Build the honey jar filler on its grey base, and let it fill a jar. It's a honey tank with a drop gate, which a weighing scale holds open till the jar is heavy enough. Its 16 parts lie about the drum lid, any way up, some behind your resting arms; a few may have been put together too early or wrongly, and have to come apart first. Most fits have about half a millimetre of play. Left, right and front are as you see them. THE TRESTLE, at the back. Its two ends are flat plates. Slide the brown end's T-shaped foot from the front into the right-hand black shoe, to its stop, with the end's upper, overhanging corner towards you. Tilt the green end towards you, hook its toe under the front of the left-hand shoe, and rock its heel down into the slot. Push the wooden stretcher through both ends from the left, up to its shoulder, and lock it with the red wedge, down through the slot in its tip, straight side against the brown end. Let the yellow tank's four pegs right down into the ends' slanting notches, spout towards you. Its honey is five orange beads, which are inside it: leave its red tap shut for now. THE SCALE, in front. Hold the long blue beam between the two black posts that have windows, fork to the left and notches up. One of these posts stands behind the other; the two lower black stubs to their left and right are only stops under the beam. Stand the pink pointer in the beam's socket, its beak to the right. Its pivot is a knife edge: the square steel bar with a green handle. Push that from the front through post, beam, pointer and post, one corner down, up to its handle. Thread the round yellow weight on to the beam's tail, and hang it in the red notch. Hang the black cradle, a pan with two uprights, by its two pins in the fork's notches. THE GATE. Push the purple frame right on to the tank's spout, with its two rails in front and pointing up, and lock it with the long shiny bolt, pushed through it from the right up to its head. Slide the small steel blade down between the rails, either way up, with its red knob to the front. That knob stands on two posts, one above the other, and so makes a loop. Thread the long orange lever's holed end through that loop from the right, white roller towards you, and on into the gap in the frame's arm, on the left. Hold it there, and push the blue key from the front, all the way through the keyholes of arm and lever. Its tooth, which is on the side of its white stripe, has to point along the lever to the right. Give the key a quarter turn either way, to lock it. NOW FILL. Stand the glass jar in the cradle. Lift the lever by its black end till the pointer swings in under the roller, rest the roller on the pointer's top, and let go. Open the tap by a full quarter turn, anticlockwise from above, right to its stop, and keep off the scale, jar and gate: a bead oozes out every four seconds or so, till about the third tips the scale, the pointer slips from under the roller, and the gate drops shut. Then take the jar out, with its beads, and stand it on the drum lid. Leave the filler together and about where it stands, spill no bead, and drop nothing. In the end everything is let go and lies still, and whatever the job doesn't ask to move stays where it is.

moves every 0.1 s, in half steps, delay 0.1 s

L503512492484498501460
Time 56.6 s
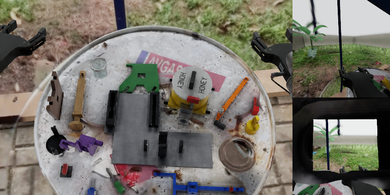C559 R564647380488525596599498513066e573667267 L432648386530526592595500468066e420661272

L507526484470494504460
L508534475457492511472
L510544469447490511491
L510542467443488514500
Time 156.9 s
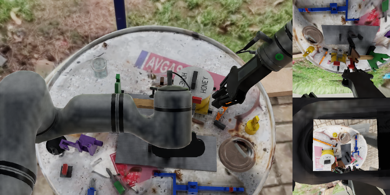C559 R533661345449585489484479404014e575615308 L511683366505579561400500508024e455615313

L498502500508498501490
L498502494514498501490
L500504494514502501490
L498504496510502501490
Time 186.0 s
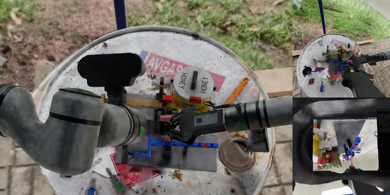C559 R504680337409542504490487401005e580656283 L502659329528587541596479480020e427588307

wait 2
R500504500
R502506498
R502508498500498498495
R502508498
R500508498
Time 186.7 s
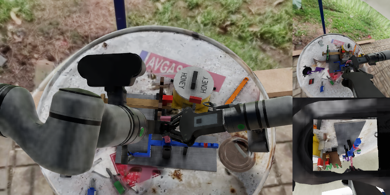C559 R505681337410543503491487401005e580656283 L502659329528587541596479480020e427588307

R500508498
R498506502
R496504504
R496504506
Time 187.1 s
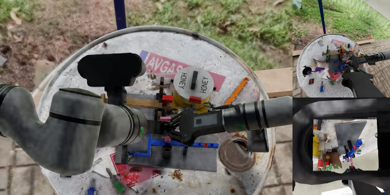C559 R504682338410543503491487401005e579656284 L502659329528587541596479480020e427588307

R496504506
R498502502502500502495
R500502498504500502495e512502493
R502502498506500504495e513504487
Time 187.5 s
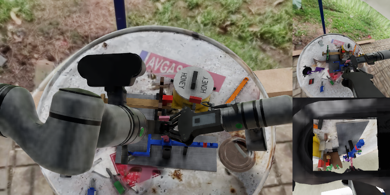C559 R503683338409542503491488401005e579656284 L502659329528587541596479480020e427588307

R506498498508500505495
R506500498506500506495
R504500498506500506495
R502500498504500506495
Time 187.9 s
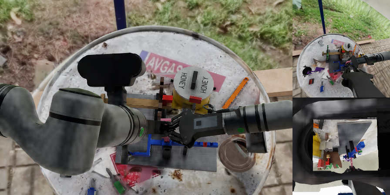C559 R504683337408539504492493401005e581657282 L502659329528587541596479480020e427588307

R502500498504500504495
R502500496506500506495
R504500496508500507495
R504502496506502506495
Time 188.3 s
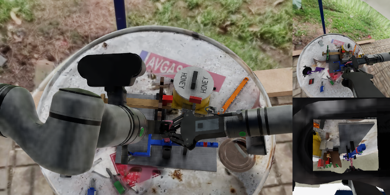C559 R505683337407536506493498400005e581658280 L502659329528587541596479480020e427588307

R502502496504502506495
Re510500493
Re510498497
hold
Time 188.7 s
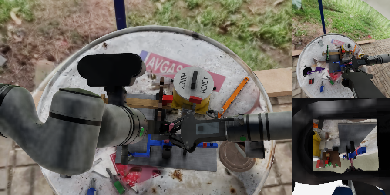C559 R505683336406533507492500400005e581659278 L502659329528587541596479480020e427588307

hold
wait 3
R500506500
R500510500
R500512500
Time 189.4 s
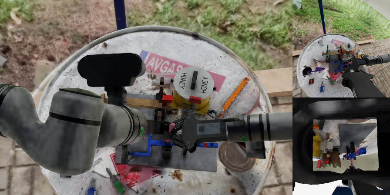C559 R505684336406533507492500400005e582659278 L502659329528587541596479480020e427588307

R500512500
R500514500
R498512498500498500495
R498506498
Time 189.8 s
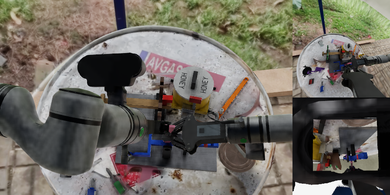C559 R506687336406533507492500400005e582659278 L502659329528587541596479480020e427588307

hold
hold
hold
R498500498500498500514
R498500500500500500511
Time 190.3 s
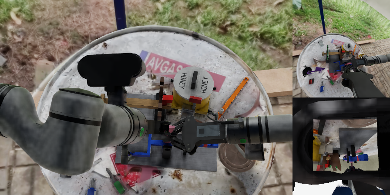C559 R505687336406533507493500400007e581659278 L502659329528587541596479480020e427588307

R500500500500500500508
hold
hold
hold
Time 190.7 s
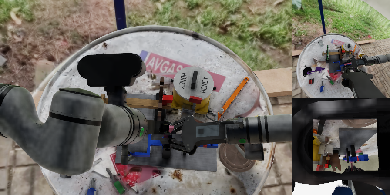C559 R505687336406533507493500400015e582659278 L502659329528587541596479480020e427588307

hold
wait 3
R524486497500502500500 L487518489488488501510
R550472493500504500500 L477536477474474502510
R558452494498510500500 L464556464460462504507
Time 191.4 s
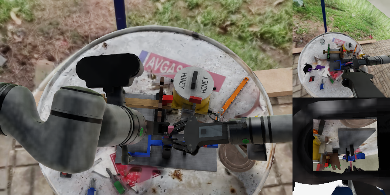C559 R510684335406533507492500400015e584659277 L500662327524590536597478490028e428590308

R554436495496514500500 L455568457452454505500
R565438508500498500500 L449576451451448511500
R579450521500484498500 L449580449451444515500
R555478519500482496500 L457578451457448517500
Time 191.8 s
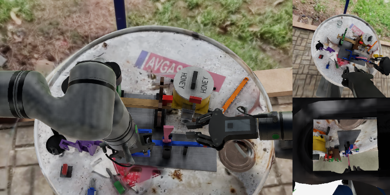C559 R523673336406533506493497400015e590654278 L490677318509599509593488534029e429595310

R524508504500484496500 L459576454461454516500
R489536485498490498500 L474568466475472512500
R471546478 L487562477486484507500
R477532483 L497536490494494502500e502536502
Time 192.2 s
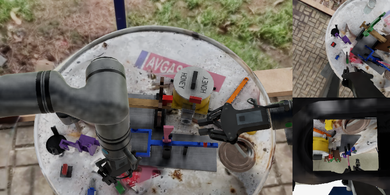C559 R523677335406534499501498400015e592648285 L483691311500600491583505555029e431603312

R492512495 L500512498e500522500
hold
hold
hold
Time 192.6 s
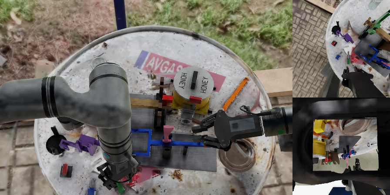C559 R522679334406534498501497400015e591650284 L483692311499600490583506556029e432607312

L498512502
L496522504
L494538506
L493548508
L494554502500498498500
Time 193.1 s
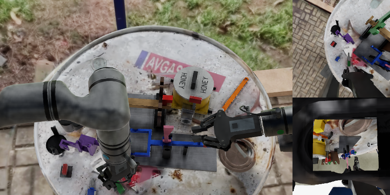C559 R522679334406534499501497400015e591650284 L482699313499600491583506556029e431611312

L498554498
L500542494
L502532494
L502516498
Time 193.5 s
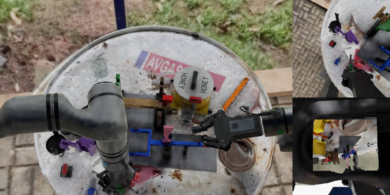C559 R522679334406534499501497400015e591650284 L482708312500600491583505556029e430616311

L502506498
hold
hold
L500500502500500500470
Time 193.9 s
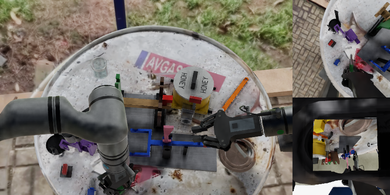C559 R522679334406534499501497400015e591650284 L482708312500600490583505556029e430617311

L500500502500500500470
L500500500500500500483
L500500500500500500486
L500500500500500500486
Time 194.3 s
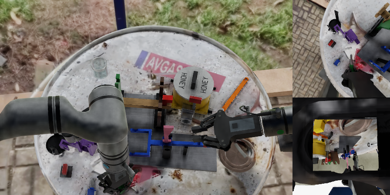C559 R522679334406534499501497400015e592649284 L482709312500600491583505556014e431616311

L500500500500500500486
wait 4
R518490499499502484507 L504480500500502500490
R534482500500502470507 L508460500500504500490
R554474501505504458505 L530454498504524498490
R566470498503506448500 L550460495508542498490
R560476498505504448500 L577468489508556498490
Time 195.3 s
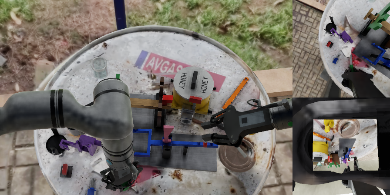C559 R531674334419559502495497400022e597645284 L488701312500600493591503542015e436612312

R548484501505504452500 L589474486510566497490
R516506501502502470500 L588480491508562498490
R490524505503500486500 L574484501508554500490
R486520501 L547490517506532500490
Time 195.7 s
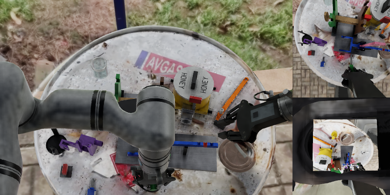C559 R536675334435576505493500400022e600638287 L504696311500600499600500499015e450609314

R494504498 L526494528502516500490
L509498521
L504498504
hold
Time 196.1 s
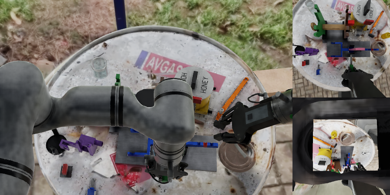C559 R535675334435576505493501400022e599639287 L508696315500600501600500492015e455609314

Le498510500
Le498510500
hold
hold
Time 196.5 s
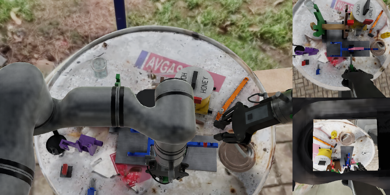C559 R535675334435576505493500400022e599640286 L508696315500600500600500491015e455609314

hold
R496518500
R494534500
R488554501
R484566501
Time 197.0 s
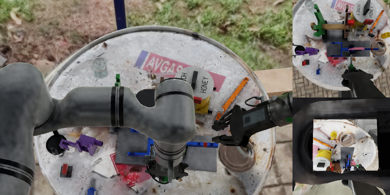C559 R534681334436576505493501400022e598643285 L508696315500600500600500491015e455610314

R476568499
R470564502
R470550502
R472536502
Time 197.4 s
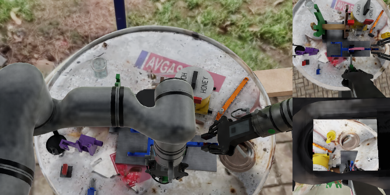C559 R529694334436576505493500400022e595648283 L508696315500600500600500491015e455610314

R484516501
R494504500
hold
hold
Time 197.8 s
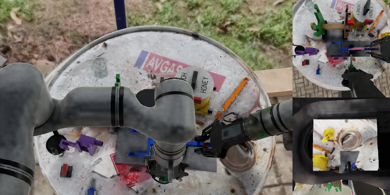C559 R527696334435576505493500400022e593650282 L508696315500600500600500491015e455610314

R500500502500500500477
R500500502500500500477
R500500500500500500488
R498500500500500500492
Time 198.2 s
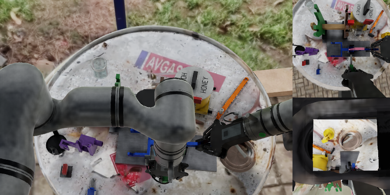C559 R527696334435576505493500400008e593650282 L508696315500600500600500491015e455610314

R500500500500500500492
R500500500500500500492
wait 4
R500500500500500502492
R500500500500500506492
R500500500500500508492
R500500500501500510492
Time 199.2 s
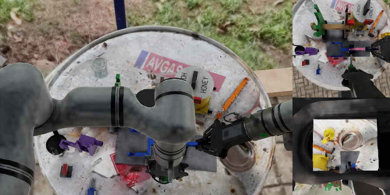C559 R527696335434575505493500400008e593650282 L508696315500600500600500491015e455610314

R500500500501500510492
R500500498499502508492
hold
hold
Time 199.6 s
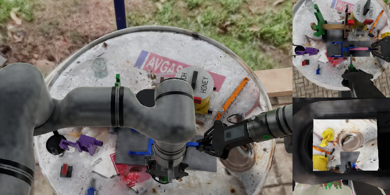C559 R528697334430572505493500400008e593651280 L508696315500600500600500491015e455610314

hold
hold
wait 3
L500502500502500498490
L500504500
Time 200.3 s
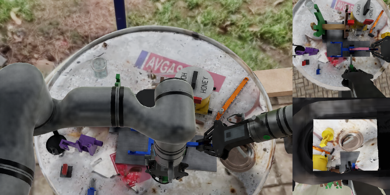C559 R527697334430571505493500400008e593651280 L508696315500600501600500491015e455610314

hold
hold
L500500506
L501500512
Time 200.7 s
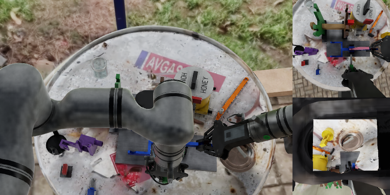C559 R527697334430571505493500400008e593651280 L508696315501600501600499491015e455610314

L501500516
L501500514
L503500514
L502500508
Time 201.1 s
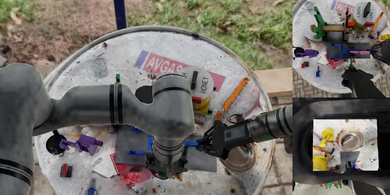C559 R527697335430571505493500400008e593651280 L508696318501600501600499491015e455610314

L502500508
L501500510
L500500508
L500500506
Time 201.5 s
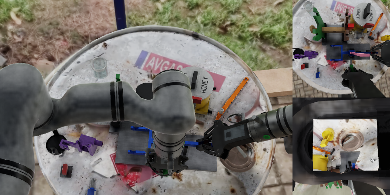C559 R527697335430571505492500400008e593651280 L508696319501600500600499491015e455610314

L500500506
hold
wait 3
L500500506
L501500512
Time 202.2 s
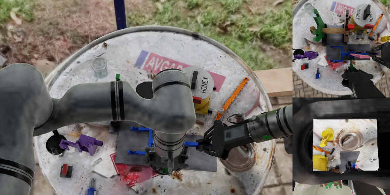C559 R527696334430571505493500400008e593651280 L508696320501600501600499491014e455610314

L501500518
L503500520
L503500512
L501498512
